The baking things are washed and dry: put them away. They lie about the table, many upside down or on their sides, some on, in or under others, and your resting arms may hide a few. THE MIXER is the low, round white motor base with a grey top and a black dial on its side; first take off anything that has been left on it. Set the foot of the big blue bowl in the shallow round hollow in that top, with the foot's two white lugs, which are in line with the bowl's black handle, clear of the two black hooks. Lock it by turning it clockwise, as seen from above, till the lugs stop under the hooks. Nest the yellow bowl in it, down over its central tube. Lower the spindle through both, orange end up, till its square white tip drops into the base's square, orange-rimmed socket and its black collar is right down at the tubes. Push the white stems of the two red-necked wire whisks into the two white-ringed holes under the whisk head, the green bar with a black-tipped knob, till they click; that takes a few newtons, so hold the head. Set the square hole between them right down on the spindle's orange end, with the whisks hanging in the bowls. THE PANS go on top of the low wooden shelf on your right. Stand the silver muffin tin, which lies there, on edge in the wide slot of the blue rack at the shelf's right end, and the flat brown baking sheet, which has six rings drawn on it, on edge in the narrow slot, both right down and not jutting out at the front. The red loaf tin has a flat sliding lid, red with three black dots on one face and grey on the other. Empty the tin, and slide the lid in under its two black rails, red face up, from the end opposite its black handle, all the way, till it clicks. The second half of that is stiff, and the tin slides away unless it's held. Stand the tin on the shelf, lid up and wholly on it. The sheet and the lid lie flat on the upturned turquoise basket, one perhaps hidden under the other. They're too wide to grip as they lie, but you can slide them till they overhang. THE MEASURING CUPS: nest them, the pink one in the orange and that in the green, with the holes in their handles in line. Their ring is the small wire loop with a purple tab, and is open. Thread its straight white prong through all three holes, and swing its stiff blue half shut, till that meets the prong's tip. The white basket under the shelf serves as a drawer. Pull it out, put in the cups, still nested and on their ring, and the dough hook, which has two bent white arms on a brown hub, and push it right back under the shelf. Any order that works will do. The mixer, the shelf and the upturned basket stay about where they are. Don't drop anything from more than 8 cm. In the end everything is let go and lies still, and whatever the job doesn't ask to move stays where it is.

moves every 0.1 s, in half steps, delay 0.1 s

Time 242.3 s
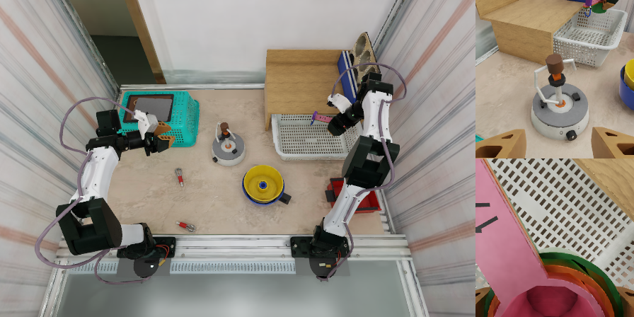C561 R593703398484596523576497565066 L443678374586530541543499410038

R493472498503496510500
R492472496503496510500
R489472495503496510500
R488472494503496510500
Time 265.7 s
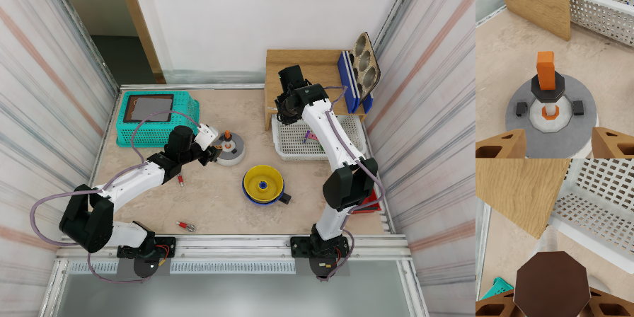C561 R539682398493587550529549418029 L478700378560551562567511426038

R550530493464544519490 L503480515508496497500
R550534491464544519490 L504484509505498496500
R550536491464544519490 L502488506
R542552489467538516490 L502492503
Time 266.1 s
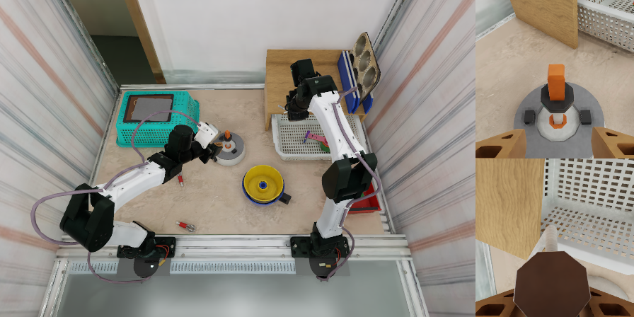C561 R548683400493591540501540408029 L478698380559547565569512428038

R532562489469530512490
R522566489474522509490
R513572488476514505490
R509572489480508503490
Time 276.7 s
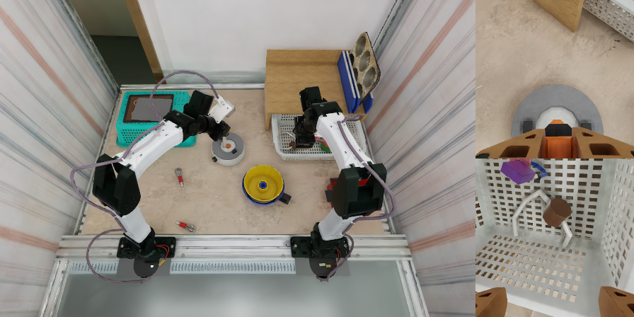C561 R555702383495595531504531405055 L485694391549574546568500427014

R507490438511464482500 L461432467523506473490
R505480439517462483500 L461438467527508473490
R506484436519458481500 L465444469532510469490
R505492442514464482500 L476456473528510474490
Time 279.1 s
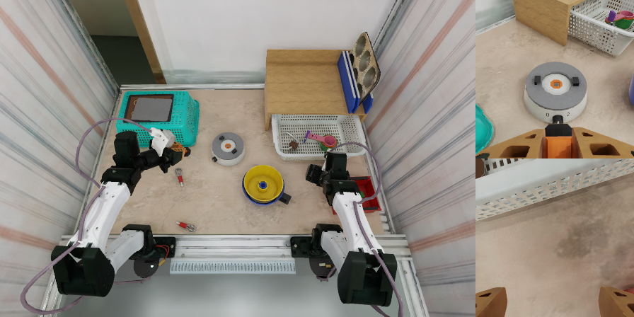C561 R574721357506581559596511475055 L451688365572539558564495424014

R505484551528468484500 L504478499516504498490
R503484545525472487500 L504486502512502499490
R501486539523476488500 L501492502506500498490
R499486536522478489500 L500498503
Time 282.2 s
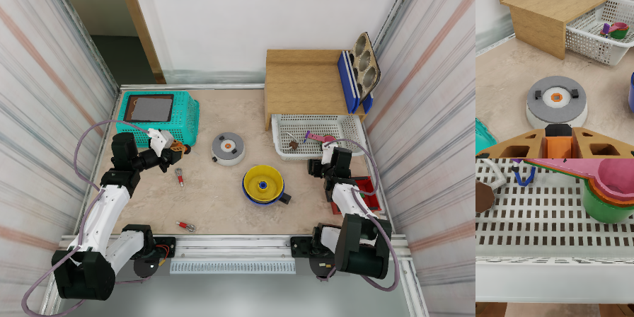C561 R577724372500570572600500500055 L452684365574533559562500422014

R505480581506504498500
R503480585506504498500
R503476589509504499500
R505474591509504499500
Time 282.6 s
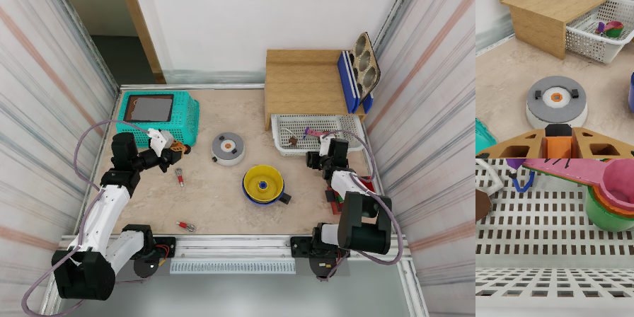C561 R577725381499572570600500501055 L452684365574533559562500422014

R505474591509506499500
R505476588507506500500
R503478579507506500500
R505482568507504500500
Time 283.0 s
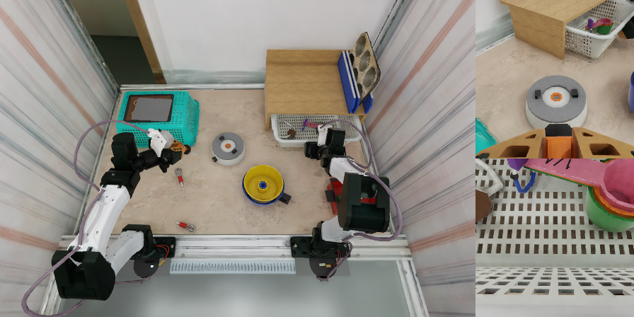C561 R577724390499572570600500501055 L452684365574533559562500422014

R504484559507504500500
R503484552506504498500
R502484550506504498500
R503484548506504498500
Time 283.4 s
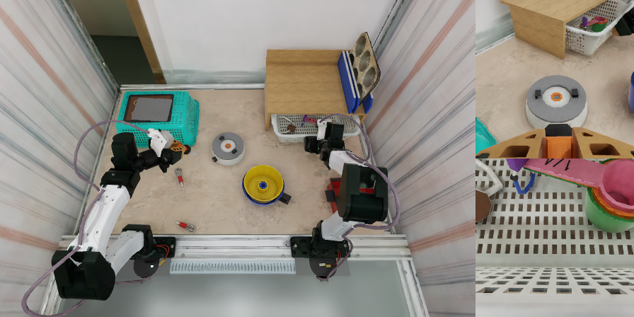C561 R577724396499571570600500501055 L452684365574533559562500422014

R502484543507504500500
R502486540507504500500
R501486542506504498500
R501486542506504498500
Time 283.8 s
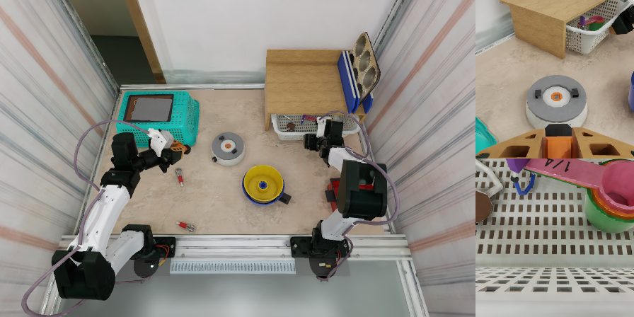C561 R577724398499571570600500501055 L452684365574533559562500422014

R503484538507504500500
R502486530507504500500
R503486528506504501500
R503486528504504499500
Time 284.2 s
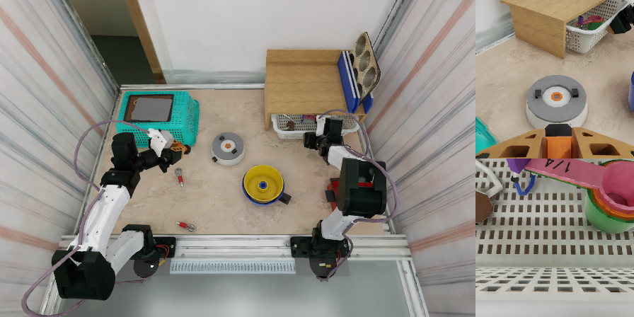C561 R577724400499571570600500501055 L452684365574533559562500422014

R503486528504504499500
R502488523504504499500
R502494513
R502498506
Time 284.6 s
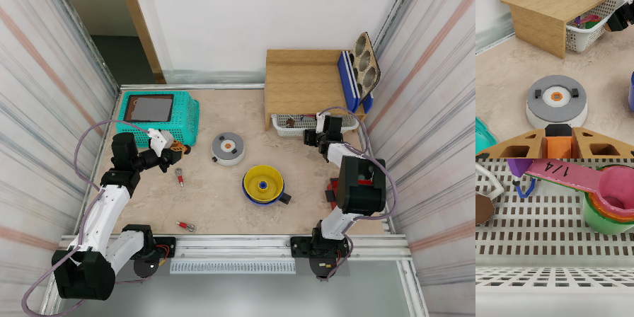C561 R577723403500570571600500500055 L452684365574533559562500422014

R502498503
hold
hold
hold
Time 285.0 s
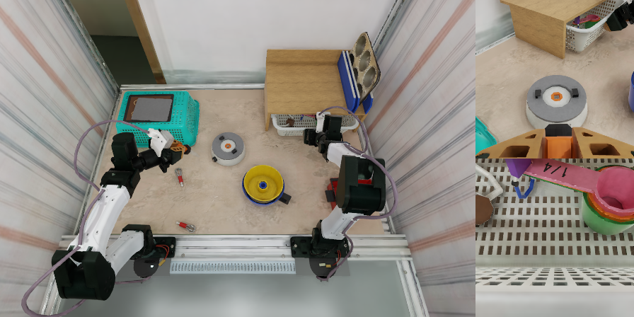C561 R577722403501570572600500499055 L452684365574533559562500422014

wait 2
R499500506
R500500510
R501500514
R499500513
R499500513
R498500511
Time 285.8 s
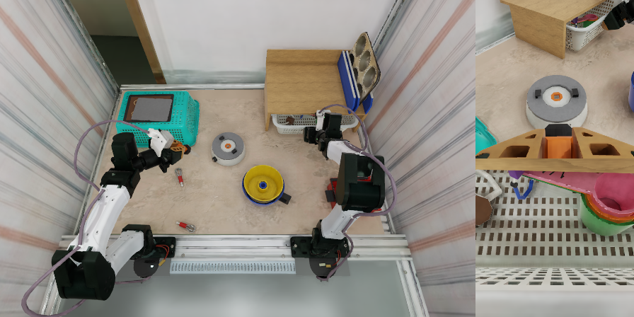C561 R578722406501569572600500499055 L452684365574533559562500422014

R497502512
R495504511
R497504510
R497506510
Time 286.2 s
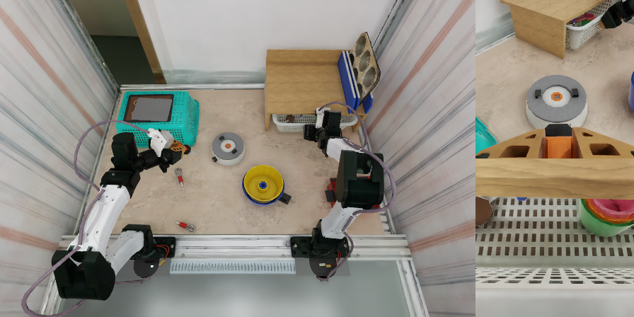C561 R578722408502569573600499498055 L452684365574533559562500422014

R497504510
R497504510
R500500500500500500500
R500500500
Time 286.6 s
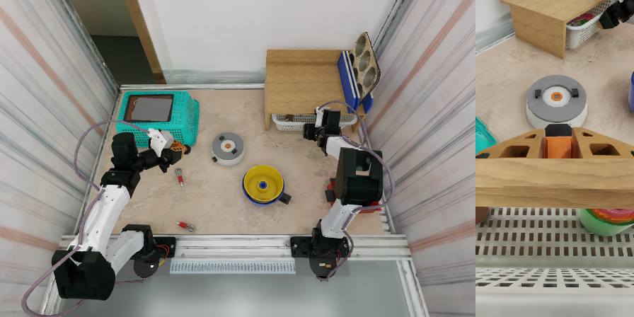C561 R578723410502569572600500498055 L452684365574533559562500422014

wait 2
R499492486
R499486471
R499474444
R497462418499496498500
R487466398493488498500
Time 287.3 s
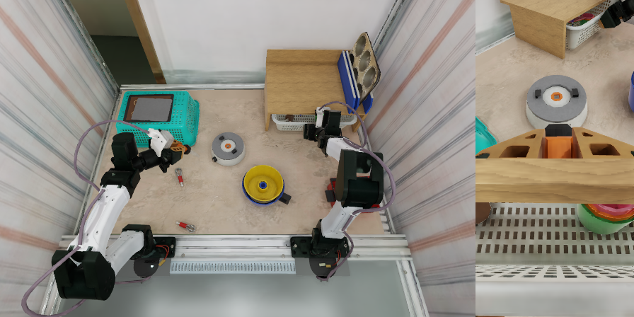C561 R578719406502567574600500497055 L452684365574533559562500422014

R478484389485480496500
R471514380476474495500
R462536374468466494495
R454540370465460493495
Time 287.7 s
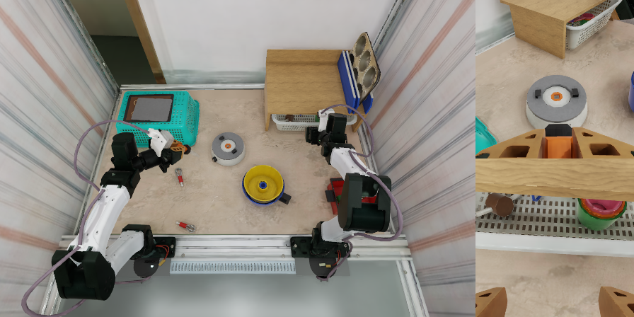C561 R576710397500565576600497503054 L452684365574533559562500422014

R457540383466460495500
R453540378466458495500
R449544373465456496500
R452546377465458496500
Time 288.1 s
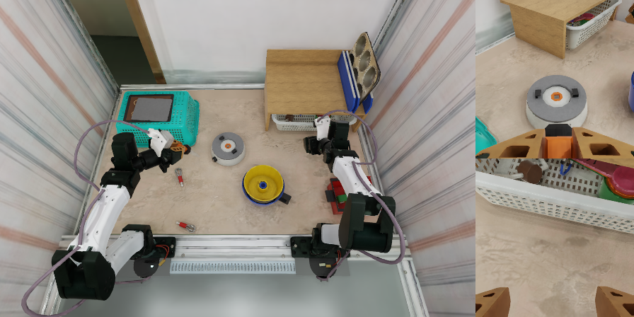C561 R571709385491570571598492521051 L452684365574533559562500422014

R449544373465458496500
R446544369465456496500
R447546373466458498500
R444544370463456497500
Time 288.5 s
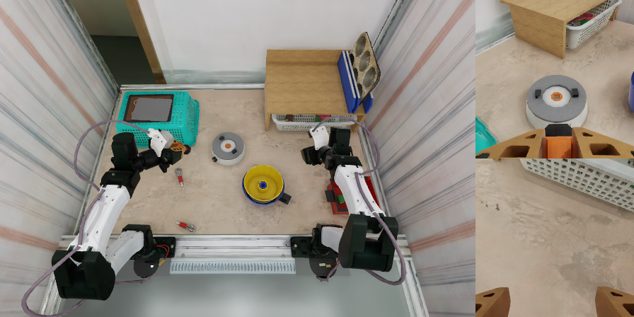C561 R566709375485574565593489534051 L452684365574533559562500422014

R445544367463454497500
R448544372463458497500
R449540366463458497495
R447542360463456497495
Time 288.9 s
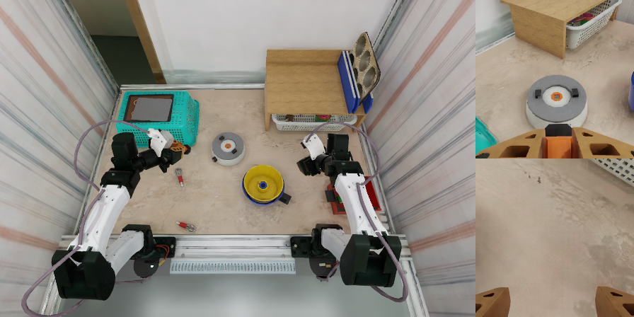C561 R560708364478579557586487550050 L452684365574533559562500422014

R452542367463458497500
R452540364463458497500
R456542366460460497500
R462538374463464497500
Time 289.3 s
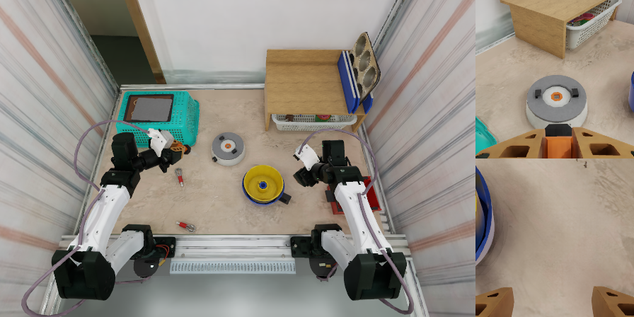C561 R554708353472583548575487565046 L452684365574533559562500422014

R470536381464468499500
R475532392466472498500
R478530399469476498500
R483528409472478498500
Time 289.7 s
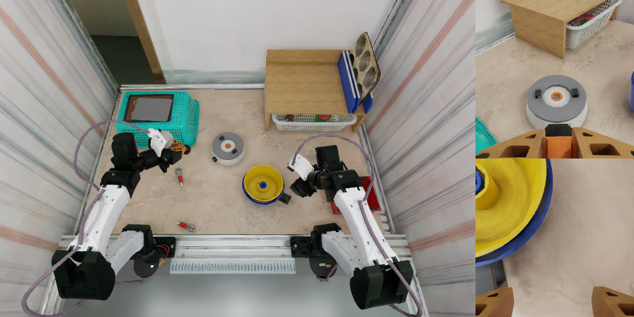C561 R549709343468587538565490576046 L452684365574533559562500422014

R492524424474486499500
R495524429476488498500
R495524429476488498500
R495522429476486498500
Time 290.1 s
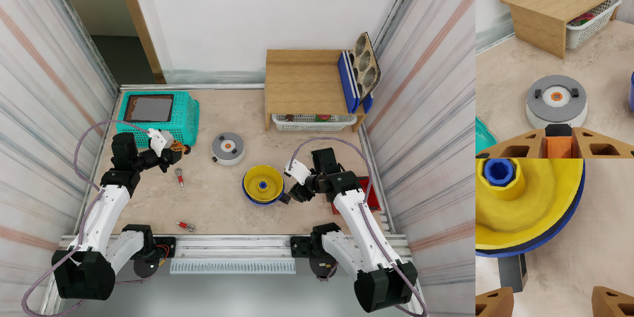C561 R547709339467588533560492580046 L452684365574533559562500422014

R498520430478488497500
R500520436478490497500
R501520437479490498500
R503520440479492495500
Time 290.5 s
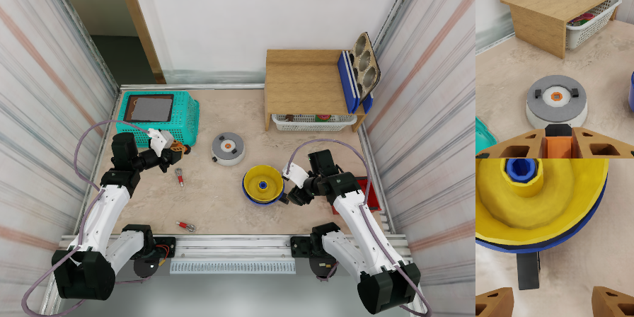C561 R545710336466589530556493582046 L452684365574533559562500422014

R506518444480494497500
R505518446480494497500
R509518449480496497500
R509518451480496497500
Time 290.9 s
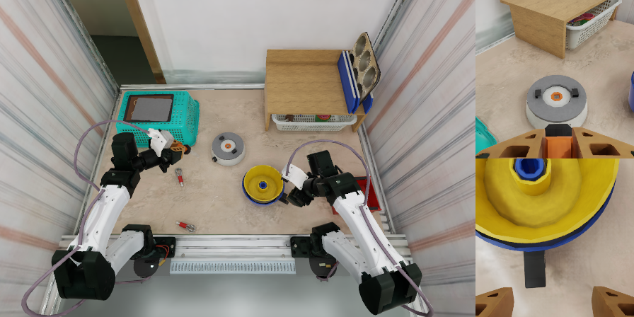C561 R545710335466589529555494583046 L452684365574533559562500422014

R509518451480496497500
R507518452482498499500
R507516455483498497500
R506516461484498499500
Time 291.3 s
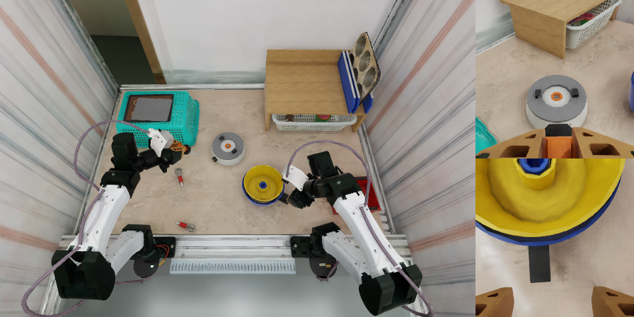C561 R545710333466590528555495584046 L452684365574533559562500422014

R505518469484498499500
R501516477487498499500
R499512486493498500500
R499510491
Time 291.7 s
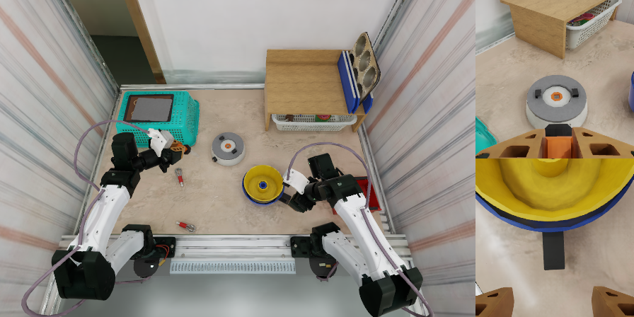C561 R546711330467591523554499584046 L452684365574533559562500422014

R500504497
R498500501
hold
hold
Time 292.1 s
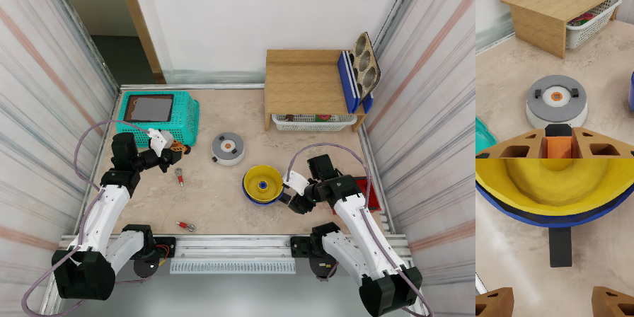C561 R546712329466592521554500584046 L452684365574533559562500422014

hold
R489510525510500503500
R477518547516498505500
R478518548516498505500
R477520544514500505500
R479526535507500502500
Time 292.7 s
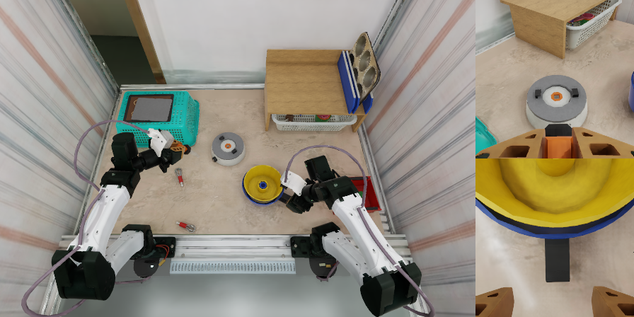C561 R544715331465591523552498585046 L452684365574533559562500422014

R482528526
R484526526
R487520529508504501500
R488516528508504501500
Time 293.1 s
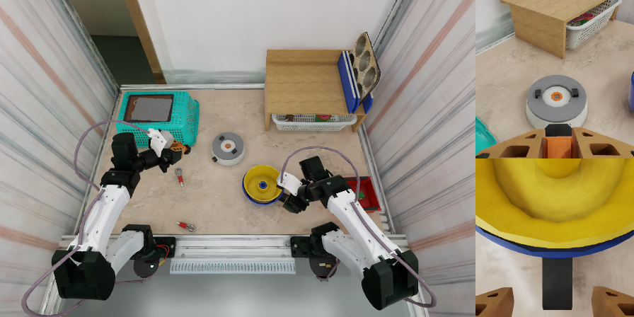C561 R542721332465591520550500587046 L452684365574533559562500422014

R491512524506504501500
R493512518504504499500
R495514514
R497516510502504499500
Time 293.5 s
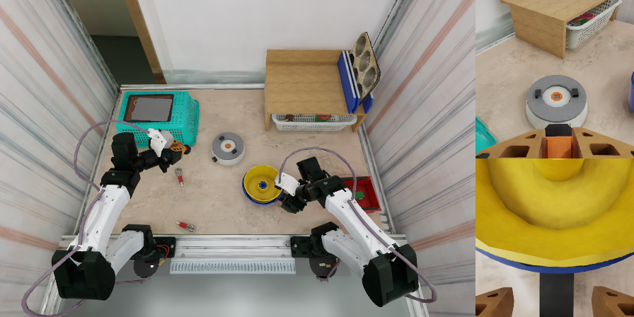C561 R541723332464591519549501587046 L452684365574533559562500422014

R499514508500504497500
R498510511
R498506514
R499502516504504499500
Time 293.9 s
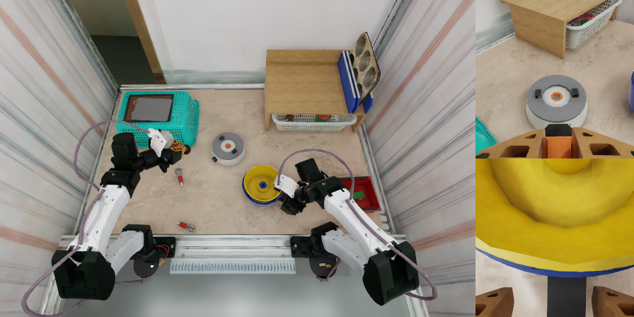C561 R541725331465592517549502587046 L452684365574533559562500422014

R499502516506504498500
R499502516506504498500
R499502516506504498500
R501500514504506499500
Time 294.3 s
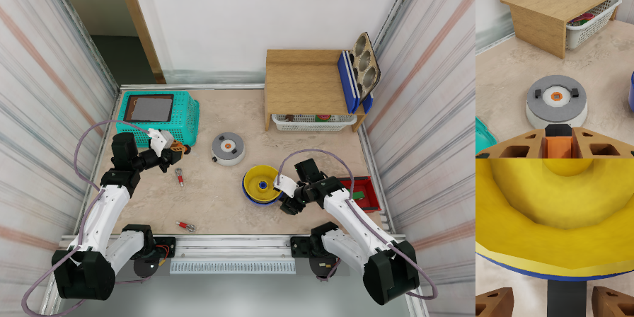C561 R540725332465592518549502587046 L452684365574533559562500422014

R503500510
R502500506
hold
hold
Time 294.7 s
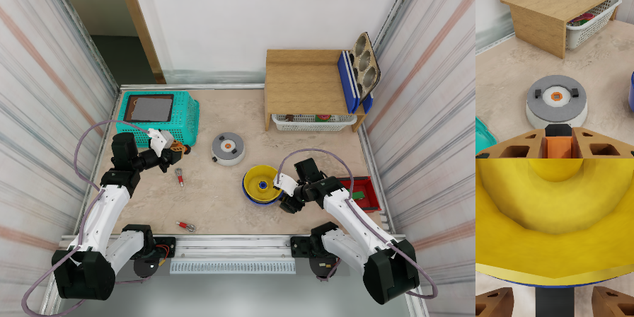C561 R540725333465592520551500586046 L452684365574533559562500422014

hold
hold
R502500499499498498460
R502500499499498498460
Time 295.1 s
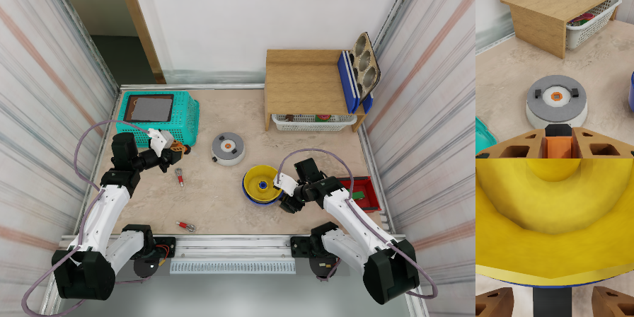C561 R540726333465592520551500586025 L452684365574533559562500422014

R502500499499498498476
R502500499500500500484
R502500499500500500484
R502500499500500500484
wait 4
R500488497
R499476498
R499460498
R498444501
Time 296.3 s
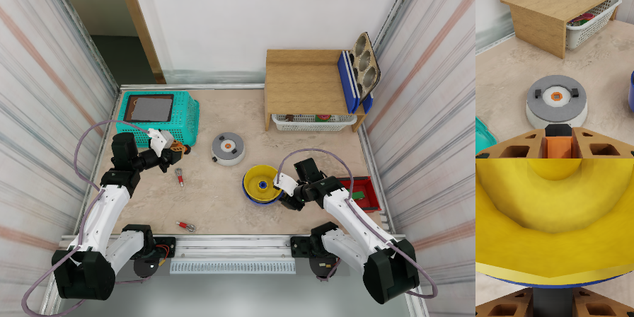C561 R541725333466592520551500586018 L452684365574533559562500422014

R497420502
R490400510506498505490
R484382519510498510490
R479376523511498512490
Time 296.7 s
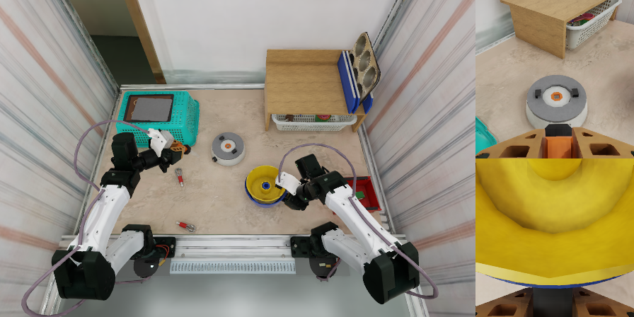C561 R543718331470594516552502586018 L452684365574533559562500422014

R474386529508494511490
R469398535507490510490
R456420555507486510490
R448434571508482511490
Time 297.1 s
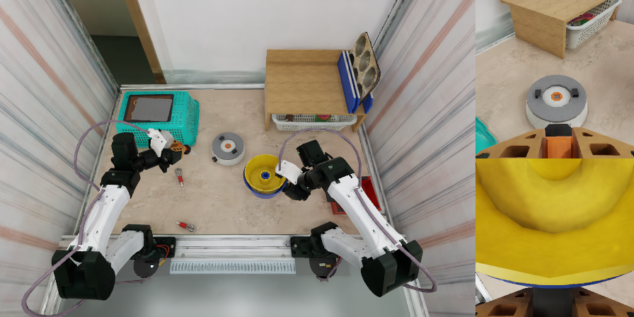C561 R541704336471594515550501586018 L452684365574533559562500422014

R440450584509480513490
R433456588512478516490
R427456593516476518490
R420452601518474521490
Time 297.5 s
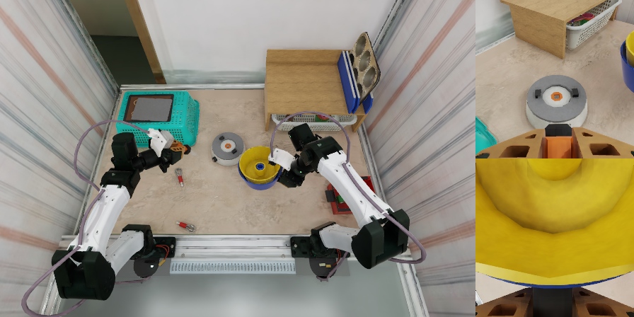C561 R537704344473596509546504589018 L452684365574533559562500422014

R415448607521474525490
R415448607521474525490
R415450604521474525490
R414452600518474524490
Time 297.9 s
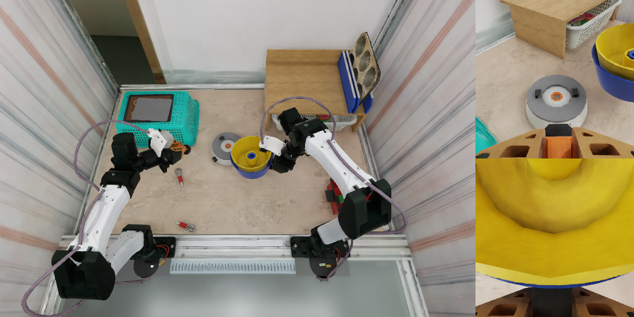C561 R531703358473596507538505592018 L452684365574533559562500422014

R413454598516474525490
R414454595515474524490
R417456590512474523490
R420456583509474523490
